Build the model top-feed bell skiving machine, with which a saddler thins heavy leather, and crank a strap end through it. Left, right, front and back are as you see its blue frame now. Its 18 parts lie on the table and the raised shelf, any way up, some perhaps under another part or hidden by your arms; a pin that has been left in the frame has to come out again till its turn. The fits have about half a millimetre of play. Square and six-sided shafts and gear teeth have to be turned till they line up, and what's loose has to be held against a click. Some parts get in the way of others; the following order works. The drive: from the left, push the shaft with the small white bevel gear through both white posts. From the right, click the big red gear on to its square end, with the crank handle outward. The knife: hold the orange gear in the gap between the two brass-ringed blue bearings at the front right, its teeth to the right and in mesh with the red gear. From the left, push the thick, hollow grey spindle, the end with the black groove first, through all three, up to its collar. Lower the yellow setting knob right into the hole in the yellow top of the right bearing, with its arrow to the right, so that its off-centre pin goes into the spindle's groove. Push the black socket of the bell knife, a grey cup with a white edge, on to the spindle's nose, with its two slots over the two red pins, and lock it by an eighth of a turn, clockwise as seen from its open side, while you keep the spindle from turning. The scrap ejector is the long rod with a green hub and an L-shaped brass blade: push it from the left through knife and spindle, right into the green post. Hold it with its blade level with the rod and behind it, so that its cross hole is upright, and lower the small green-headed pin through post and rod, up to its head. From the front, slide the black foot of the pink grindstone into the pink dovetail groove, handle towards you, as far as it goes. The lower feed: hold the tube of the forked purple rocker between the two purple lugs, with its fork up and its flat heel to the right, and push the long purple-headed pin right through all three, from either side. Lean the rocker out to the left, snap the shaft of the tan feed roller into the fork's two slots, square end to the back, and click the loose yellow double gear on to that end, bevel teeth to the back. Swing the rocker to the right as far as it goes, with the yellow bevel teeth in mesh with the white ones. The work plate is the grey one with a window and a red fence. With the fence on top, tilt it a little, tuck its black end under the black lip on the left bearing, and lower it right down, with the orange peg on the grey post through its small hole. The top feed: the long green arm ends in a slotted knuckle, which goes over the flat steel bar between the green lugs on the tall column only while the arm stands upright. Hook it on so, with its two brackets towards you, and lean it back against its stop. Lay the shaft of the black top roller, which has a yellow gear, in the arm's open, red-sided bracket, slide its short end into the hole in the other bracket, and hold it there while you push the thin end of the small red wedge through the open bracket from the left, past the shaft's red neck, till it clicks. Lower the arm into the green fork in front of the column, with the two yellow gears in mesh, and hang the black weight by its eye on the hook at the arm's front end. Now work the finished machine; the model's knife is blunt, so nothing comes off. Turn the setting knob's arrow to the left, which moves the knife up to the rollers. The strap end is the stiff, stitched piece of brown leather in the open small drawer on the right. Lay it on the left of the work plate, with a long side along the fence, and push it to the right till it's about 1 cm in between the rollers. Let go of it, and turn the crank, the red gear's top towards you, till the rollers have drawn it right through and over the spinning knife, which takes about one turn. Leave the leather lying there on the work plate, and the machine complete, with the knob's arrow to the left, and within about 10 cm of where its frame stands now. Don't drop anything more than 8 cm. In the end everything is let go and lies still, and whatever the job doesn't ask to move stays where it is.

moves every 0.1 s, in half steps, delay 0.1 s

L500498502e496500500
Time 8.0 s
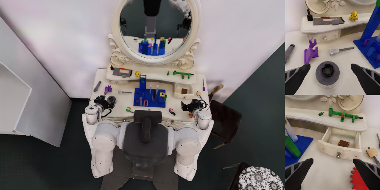C562 R585784388481558580598501522083e566772270 L439784394530558576594497465082e441770273

L502494506502506504500e484498503
L505490510503512508500e469496509
L509486513505518510500e455492514
L511480517507522513500e441488517
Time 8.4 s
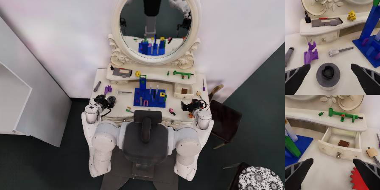C562 R585784388481558580598501522083e566772270 L440782396533558575591503458082e435769275

L514478519507528515500e428482522
L514476521506532520500e418474531
L514478521506534522500e413466535
L518476519506536524500e409454540
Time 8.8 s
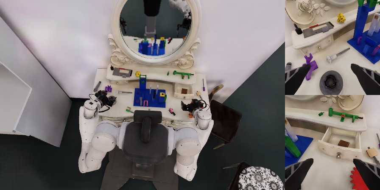C562 R585784388481558580598501522083e566772270 L443778399540559570580515442082e421765279

L515478513504538526500e407444544
L513478511502540528500e410432550
L511480509500542530500e412420555
L509480507498542530500e421410559
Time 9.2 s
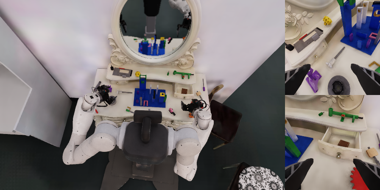C562 R585784388481558580598501522083e566772270 L447773402547567558552531421082e401750290

L502482504497540532500e431400558
L496482502497538532500e441392557
L492480501495536533500e454386556
L488480499495532533500e466384555
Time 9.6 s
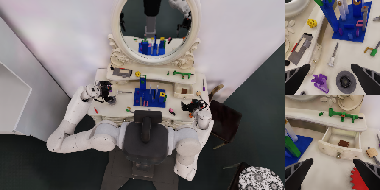C562 R585784388481558580598501522083e566772270 L447769402545579542519537409082e389728302

L484478499495530533500e480382552
L482480497493528533500e492384551
L480478500491526533500e502388548
L482478497491524531500e512392543
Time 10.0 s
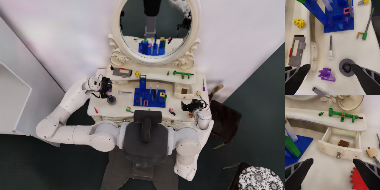C562 R585784388481558580598501522083e566772270 L444764402534589531494535407082e385708311

L476472502494518529500e519400533
L480472502494516525500e524412526
L482476499494514523500e526424524
L484478501496510520500e526438518
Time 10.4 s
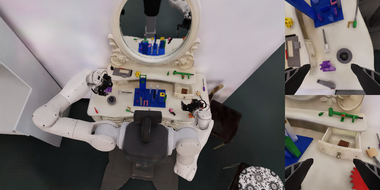C562 R585784388481558580598501522083e566772270 L440759402518596522473526407082e389687318

L488482501495508514500e523452514
L492486501497506510500e517464511
L494492502499502506500e510480505
L498496500e504492502
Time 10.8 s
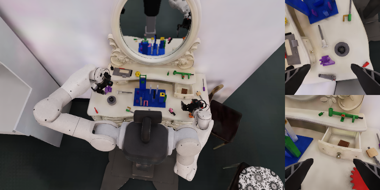C562 R585784388481558580598501522083e566772270 L439756402511598519467521408082e393679321

hold
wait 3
R500498502e504500500
R498496504502496496500e514498501
R497490508503488492500e528496504
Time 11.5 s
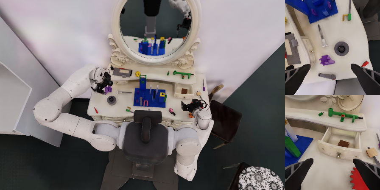C562 R585783388481557580597500522083e568772271 L438756402511598519467521408082e393678321

R495486512503484490500e545494506
R494482519503480488500e559490509
R492478521505474484500e569484512
R490476521504470480500e577478514
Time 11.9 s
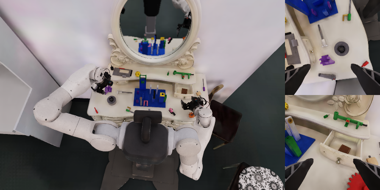C562 R583780391475557578593491536083e578769272 L438756402511598519467521408082e393678321

R490476521504468478500e586470517
R488476519502466476500e590460521
R487478517502464474500e594450526
R485476515500462474500e595440530
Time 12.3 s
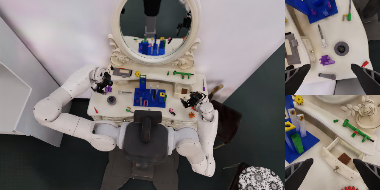C562 R581775395468560573581477554083e593763275 L438756402511598519467521408082e393678321

R487480511498460472500e593430534
R491480509498460470500e589420537
R494484504496460470500e582410539
R498484500493462468500e574400542
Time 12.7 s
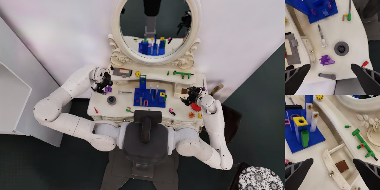C562 R578770397460569561553463576083e613746283 L438756402511598519467521408082e393678321

R502486498491464469500e564392545
R506486496489464469500e554388546
R512486495489466469500e542386547
R514482495489470469500e528384546
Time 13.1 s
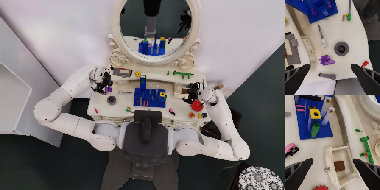C562 R579767396462579548526460588083e624727291 L438756402511598519467521408082e393678321

R515482493487472469500e518386545
R519482492486474471500e506388544
R522480494488478473500e497396540
R522478496490482473500e489400535
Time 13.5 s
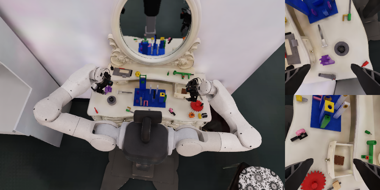C562 R582764395472590534500465594083e627704300 L438756402511598519467521408082e393678321

R522476496490484475500e482408530
R518478497490486479500e478420528
R518482497490488481500e478430524
R516482497493490483500e478442520
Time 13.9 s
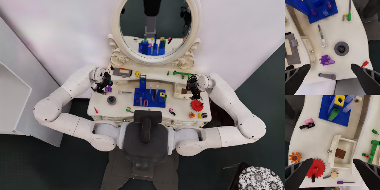C562 R586759394485596524483474595083e623685306 L438756402511598519467521408082e393678321

R512484499495492486500e481454514
R510490499495494490500e485468509
R506494500498498494500e491482507
Re496492502
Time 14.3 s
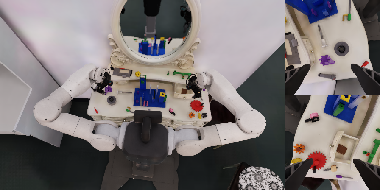C562 R588756394491597521477478595083e620678309 L438756402511598519467521408082e393678321

hold
hold
hold
hold
L511526513496494502460
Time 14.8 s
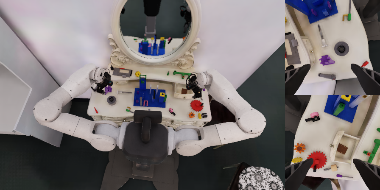C562 R588756394491598520477478595083e620677309 L438756402511598519467521408082e395677323

L524550524494488502460
L524552520494488502469
L524552520492488503488
L526556526492486505500
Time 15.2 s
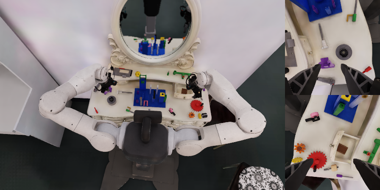C562 R588756394491598520477478595083e620677309 L443765406508599515475517405039e400675332

L522552522494488504500
L524552522494488502500
L526556526492486503500
L522552522492488503500
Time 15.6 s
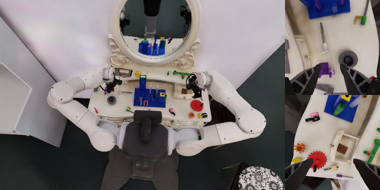C562 R588756394491598520477478595083e620677309 L449776411504599511484511402038e407676344

L522552524494488502500
L524552526494488504500
L524548522494488504500
L513528515496492502500
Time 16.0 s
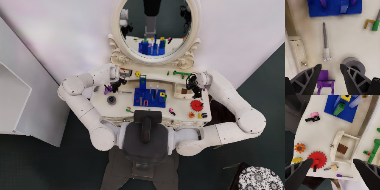C562 R588756394491598520477478595083e620677309 L454786415501600506492506401038e414680354

L509524511498494500500
L511524513498494500500
L511526511496494502500
L509520511
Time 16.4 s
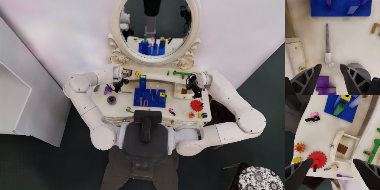C562 R588756394491598520477478595083e620677309 L456791418500600504496504400038e419683359

L507516507498496500500
L506514505
L504512506500496500500
L504510504
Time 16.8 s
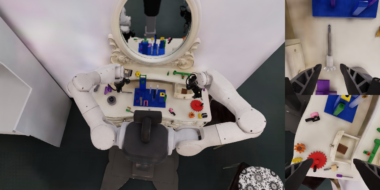C562 R588756394491598520477478595083e620677309 L457794419500600503498503400038e421685361

L504510504498498502500
L506510503
L504508504
L502506502
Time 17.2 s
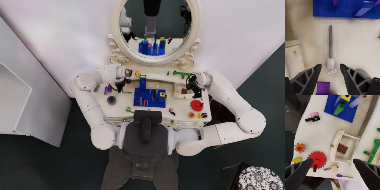C562 R588756394491598520477478595083e620677309 L458795420499600503499503400038e423686363

hold
hold
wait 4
L498522502498498504500
L496540502499500510500
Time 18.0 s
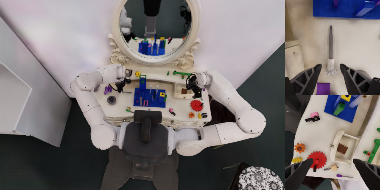C562 R588756394491598520477478595083e620677309 L458797420498600502499502400038e424688364

L496544500499500510500
L496524502
L496518502
L496520502500500504500
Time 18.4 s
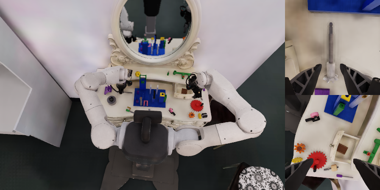C562 R588756394491598520477478595083e620677309 L458803421493600502499502400038e428691366

L498522498e519504508
L496514500e519496506
L494510502
L496508504
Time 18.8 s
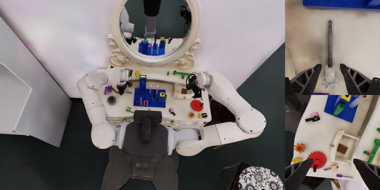C562 R588756394491598520477478595083e620677309 L457807421492600502499502400038e430692368

L498510500
L498512498
L498512500
L500512500e514498505
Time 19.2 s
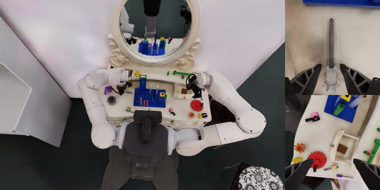C562 R588756394491598520477478595083e620677309 L457809421492600502499502400038e431693368

L500506500e512494503
hold
L496498502500502500462
L496498500500502500462
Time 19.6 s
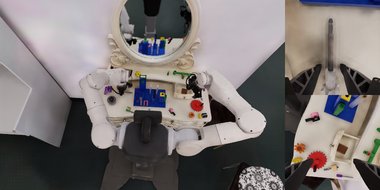C562 R588756394491598520477478595083e620677309 L457810420492600502499501400023e432692369

L496498500500500500477
L498498500500500500483
L498498500500500500483
L498498500500500500483
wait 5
L500474500
L500448500
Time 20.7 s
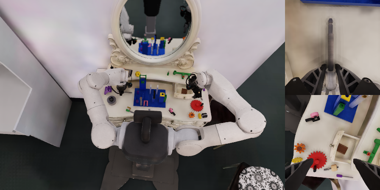C562 R588756394491598520477478595083e620677309 L457809420492600501499501400018e431691368

L494430499
L487430487502498502490
L465438467502492502490
L449446446500488502490
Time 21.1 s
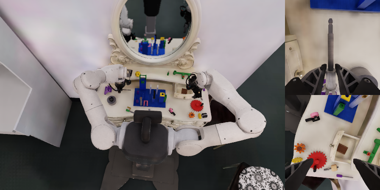C562 R588756394491598520477478595083e620677309 L455795418492600502500502400018e427683363

L449472438500486502490
L461490439500490502490
L465500441498490502490
L469504442500490500490
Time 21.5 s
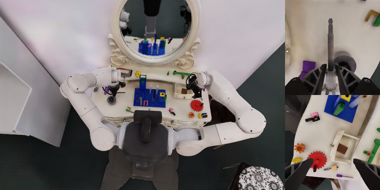C562 R588756394491598520477478595083e620677309 L444790405490599501510502401018e415677353

L471508436500490500490
L475510436498490500490
L481518439500490498490
L483528439500490498490
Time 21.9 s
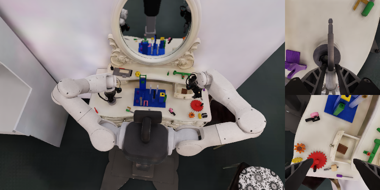C562 R588756394491598520477478595083e620677309 L438792394490599501518503402018e408677346

L487530441498492498490e482502481
L492534456498494500490e498500496
L494534472
L496534476498498500490
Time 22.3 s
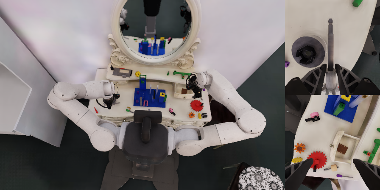C562 R588756394491598520477478595083e620677309 L436799385490600500522502402018e404679343

L496528480500496500490
L499520486
L499516492e513494513
L500516498e520492518
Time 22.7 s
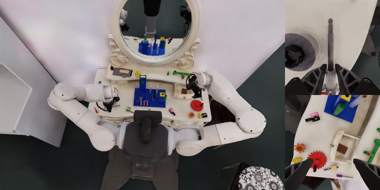C562 R588756394491598520477478595083e620677309 L436803382491600500524502403018e404682344

L496514500
L498514498
L500512500
L500512500
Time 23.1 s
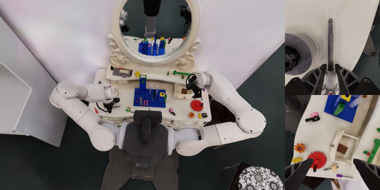C562 R588756394491598520477478595083e620677309 L435806382490600500524502403018e406681346

L500510502
L500510502e513496511
L500506502e513494511
L496502500
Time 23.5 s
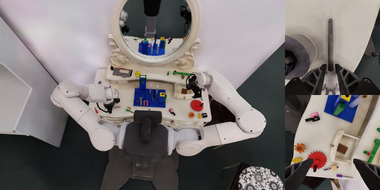C562 R588756394491598520477478595083e620677309 L436808382491600500524502403018e406682348

hold
hold
hold
L500504502498500500490
L502508502
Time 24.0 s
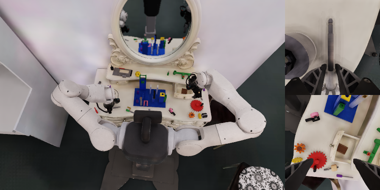C562 R588756394491598520477478595083e620677309 L435808382490600500524502403018e407682348

L502508500
L502508500498500500490
L500508502496500500490
L500508502
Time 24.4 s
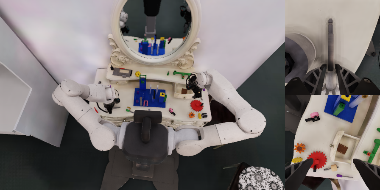C562 R588756394491598520477478595083e620677309 L435809382490599498524500403018e408682350

L500508502
L502508500
L500500500
hold
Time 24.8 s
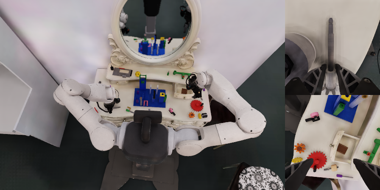C562 R588756394491598520477478595083e620677309 L435810382490599497524499403018e409683350

L500498500
hold
L500500498500500500514
L500500498500500500509
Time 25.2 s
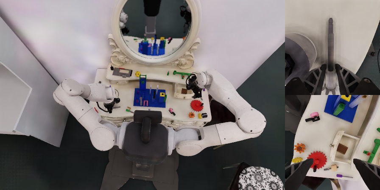C562 R588756394491598520477478595083e620677309 L435810382490599497524500403018e409682350

L500500498500500500507
hold
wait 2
L502482500
L504462502
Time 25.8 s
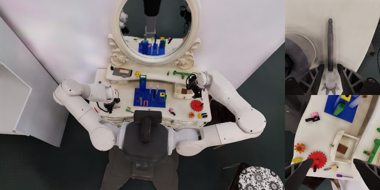C562 R588756394491598520477478595083e620677309 L435808382490599497524500403027e408681349

L508436503
L508420501
L506450503
L502486502e510484497
